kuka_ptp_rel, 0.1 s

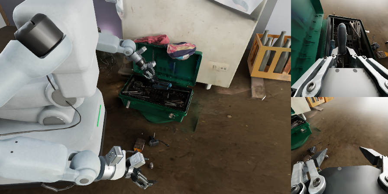R joints -120 54 43 113 29 -4 -10, 293 -335 223, 78 20 -60, 25 -97 1, 101. L joints 91 -53 -37 -105 -21 28 29, 392 279 210, 61 -40 -68, -48 -87 8, 26. Camera 232 -705 953, 6 75 -66, 100 -8 0

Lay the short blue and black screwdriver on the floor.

L: PTP_REL {A1 -0.08, A2 0.03, A3 0.02, A4 0.05, A5 -0.02, A6 0.05, A7 0.05}
L: GRIP(0.0)
